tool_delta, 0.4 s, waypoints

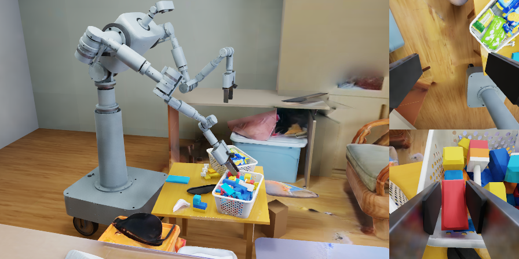R 221 861 1689, 58 79 -18, -29 -1 -96, 31. L 219 591 2196, 0 100 -1, -38 -1 -93, 88. Camera 983, 0 34 94, 100 0 0

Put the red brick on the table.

R506500492499500501494
